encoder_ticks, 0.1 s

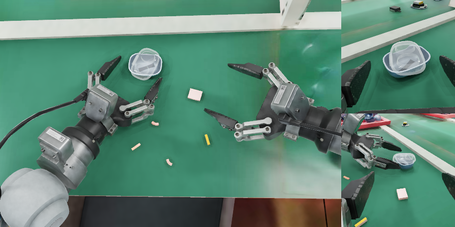R joints -58 53 14 102 27 -13 -44, 475 -32 84, 44 86 -26, 89 -45 0, 86. L joints 51 -39 16 -107 -46 4 -13, 533 108 21, 82 -46 -35, -49 -87 0, 84. Camera 284 2 699, 23 7 -97, 1 -100 -7
1383,2650,2203,3213,2352,1902,1543,86,2631,1609,2235,827,1520,2092,1906,84

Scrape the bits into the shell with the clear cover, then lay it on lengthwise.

1433,2695,2158,3176,2324,1892,1555,85,2667,1655,2224,783,1508,2072,1895,85
